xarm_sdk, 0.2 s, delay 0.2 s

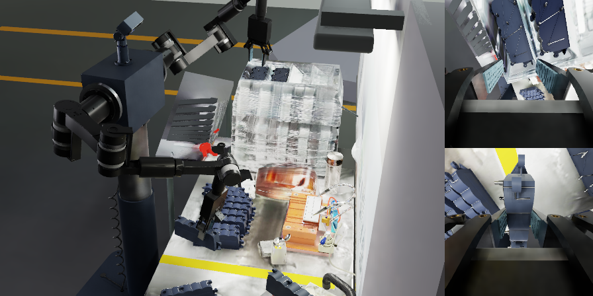R 467 -238 150, -25 5 -97, -22 -98 0, 34. L 417 518 542, -9 17 -98, 98 -18 -12, 57. Base. Head 8 45. Camera 1096 -1739 1425, -30 82 -49, 94 35 0
right.set_servo_cartesian([467.3, -238.4, 150.0, 179.9, 15.0, -12.7])
right.set_gripper_position(340)
left.set_servo_cartesian([417.1, 517.6, 542.1, -172.9, -8.7, 78.5])
left.set_gripper_position(576)
base.move(0.0, 0.0, 0.0)
head.move(7.9, 44.9)

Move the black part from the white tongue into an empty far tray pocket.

right.set_servo_cartesian([467.3, -238.4, 152.4, 179.9, 15.0, -12.6])
right.set_gripper_position(288)
left.set_servo_cartesian([417.0, 517.5, 542.1, -172.9, -8.7, 78.4])
left.set_gripper_position(567)
base.move(2.3, 0.4, 0.0)
